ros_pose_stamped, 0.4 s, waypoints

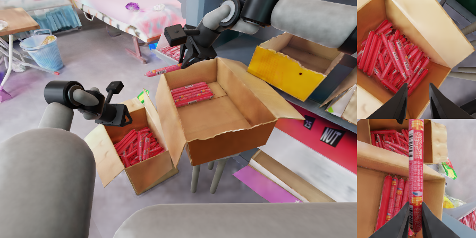R 548 41 597, 17 51 -85, 82 40 41, 14. L 497 241 406, 44 -34 -83, -29 -93 23, 25. Base. Camera 64 58 864, 69 0 -72, -1 -100 0
right_pose: {position: {x: 0.5482, y: 0.0409, z: 0.5973}, orientation: {x: -0.476, y: -0.835, z: -0.273, w: 0.052}}
right_gripper: {position: 0.0138}
left_pose: {position: {x: 0.4974, y: 0.2415, z: 0.4059}, orientation: {x: 0.950, y: -0.112, z: 0.250, w: 0.152}}
left_gripper: {position: 0.0254}
base: {forward: 0.0000, left: 0.0000, turn_left: 0.000}

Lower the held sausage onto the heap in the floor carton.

right_pose: {position: {x: 0.5652, y: 0.0949, z: 0.5966}, orientation: {x: -0.410, y: -0.855, z: -0.316, w: 0.007}}
right_gripper: {position: 0.0000}
left_pose: {position: {x: 0.5019, y: 0.2527, z: 0.4640}, orientation: {x: 0.931, y: -0.195, z: 0.256, w: 0.172}}
left_gripper: {position: 0.0310}
